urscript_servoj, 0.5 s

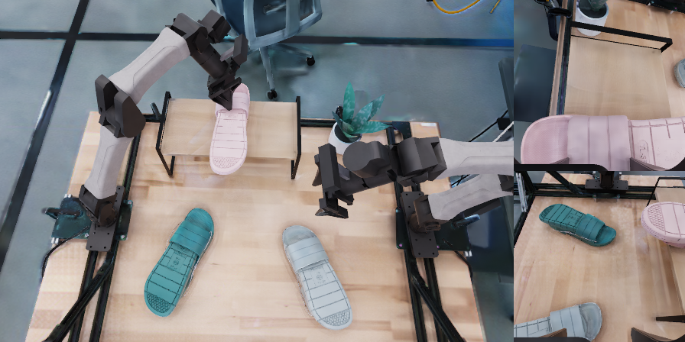R joints 0 72 72 -43 0 0, -13 -127 264, -3 73 -68, 100 4 0, 73. L joints 53 131 137 -79 36 41, 312 106 208, -19 -60 -78, -97 1 23, 63. Camera -314 23 1041, 43 0 -90, 2 -100 1
servoj([0.0013, 1.2576, 1.2543, -0.7434, -0.0036, 0.0004]) # right
rq_move(4) # right
servoj([0.9203, 2.2887, 2.3913, -1.3767, 0.6219, 0.7197]) # left
rq_move(39) # left

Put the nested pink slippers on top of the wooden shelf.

servoj([0.9255, 2.2834, 2.3607, -1.3599, 0.6289, 0.7258]) # left
rq_move(1) # left
